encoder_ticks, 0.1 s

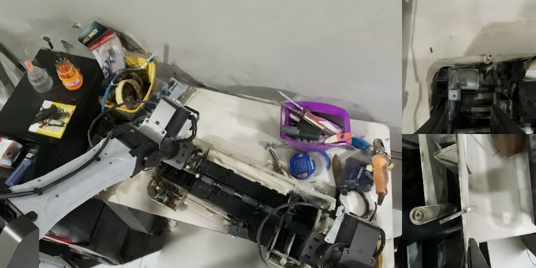R joints -7 59 30 -36 -2 7, 226 -263 67, 42 -2 -91, -22 -97 -8, 4. L joints -22 92 62 -31 -4 -8, 364 103 107, 47 -12 -87, -24 -97 1, 36. Camera 57 -33 816, 44 12 -89, 25 -97 0
1964,2716,2387,1634,2020,2123,4,1795,3096,2752,1697,2005,1962,36

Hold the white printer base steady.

1966,2716,2386,1634,2022,2124,0,1795,3118,2745,1723,1999,1957,35
